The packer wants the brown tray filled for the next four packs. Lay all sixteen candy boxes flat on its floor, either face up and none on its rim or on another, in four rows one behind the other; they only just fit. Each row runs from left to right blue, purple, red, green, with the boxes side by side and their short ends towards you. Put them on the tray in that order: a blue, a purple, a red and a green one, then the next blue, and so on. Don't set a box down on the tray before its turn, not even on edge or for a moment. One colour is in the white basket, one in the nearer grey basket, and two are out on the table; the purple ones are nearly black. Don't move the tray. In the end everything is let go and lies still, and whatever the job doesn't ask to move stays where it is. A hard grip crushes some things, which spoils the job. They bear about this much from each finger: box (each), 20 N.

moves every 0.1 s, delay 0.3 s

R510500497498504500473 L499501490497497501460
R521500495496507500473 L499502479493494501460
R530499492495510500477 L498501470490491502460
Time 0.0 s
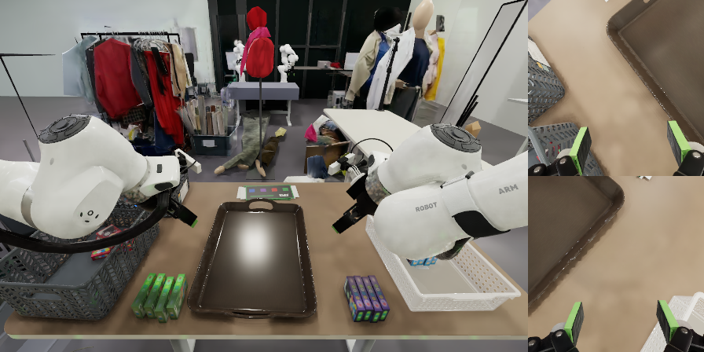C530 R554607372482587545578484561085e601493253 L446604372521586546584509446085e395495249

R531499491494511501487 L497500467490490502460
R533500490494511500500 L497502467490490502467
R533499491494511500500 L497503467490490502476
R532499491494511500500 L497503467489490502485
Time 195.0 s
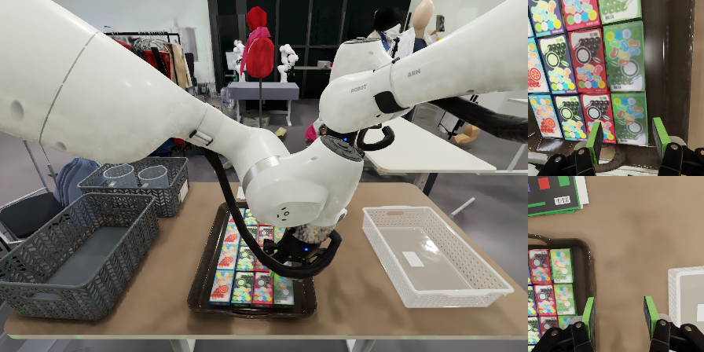C530 R548588395501598517600499496058e593497276 L511618340485598512599516497058e424505283

L485462508503501490500
L490482504502501494500
L497497499
L503506499
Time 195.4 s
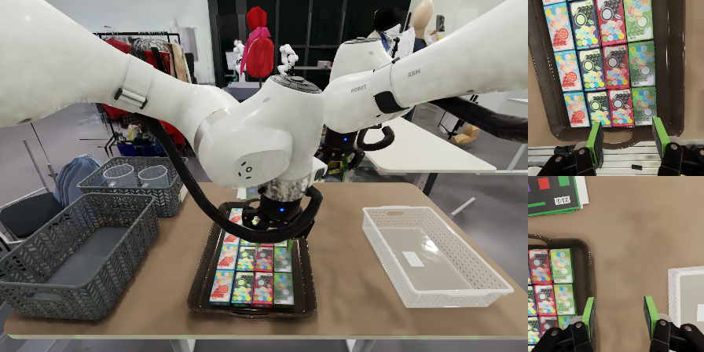C530 R548588395501598517600499496058e593497276 L504597343497599517600503496057e414498268

L502502501
hold
hold
hold
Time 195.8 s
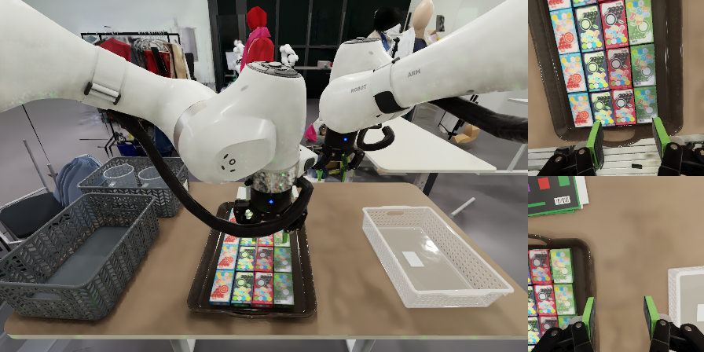C530 R548588395501598517600499496058e593497276 L502595344501598517600500495057e411496263

hold
hold
hold
hold
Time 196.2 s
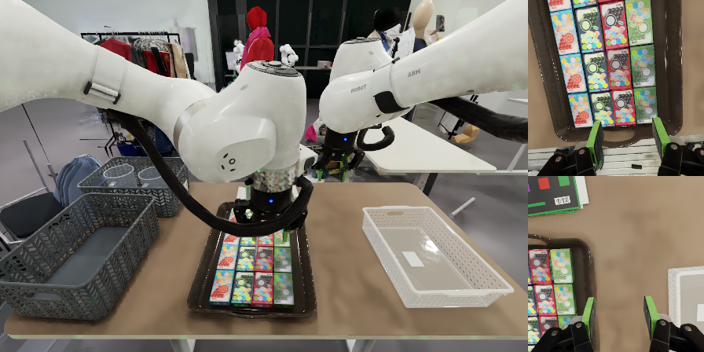C530 R548588395501598517600499496058e593497276 L502595344501598517600500495057e411496263

hold
hold
hold
hold
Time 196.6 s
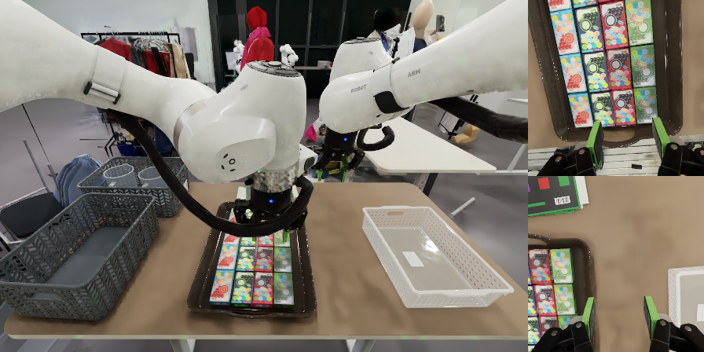C530 R548588395501598517600499496058e593497276 L502595344501598517600500495057e411496263

hold
hold
hold
hold
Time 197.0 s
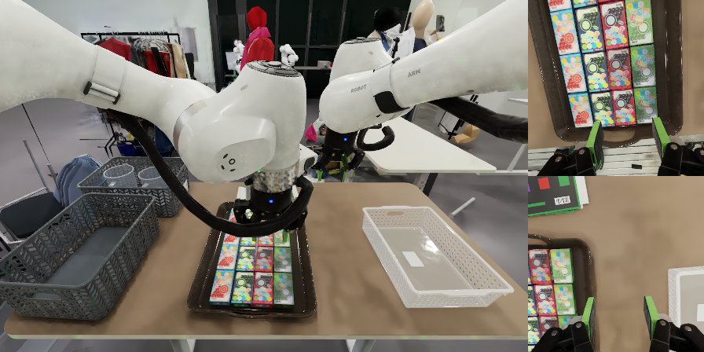C530 R548588395501598517600499496058e593497276 L502595344501598517600500495057e411496263

done
